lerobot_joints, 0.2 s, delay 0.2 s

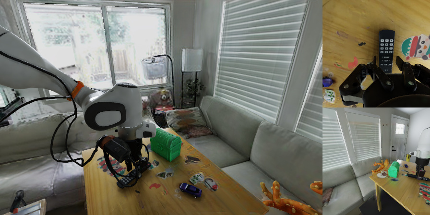R joints 1 -8 -2 -141 1 133 -19, 460 -7 20, -2 0 -100, -31 95 1, 56. Camera 315 -482 480, 46 81 -37, 86 -50 -2
{"j1.pos": 0.6, "j2.pos": -7.9, "j3.pos": -1.6, "j4.pos": -141.0, "j5.pos": 1.0, "j6.pos": 132.8, "j7.pos": -19.3, "grip.pos": 64}

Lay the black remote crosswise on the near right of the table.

{"j1.pos": 0.7, "j2.pos": -7.2, "j3.pos": -1.5, "j4.pos": -142.1, "j5.pos": 0.7, "j6.pos": 135.8, "j7.pos": -19.6, "grip.pos": 19}
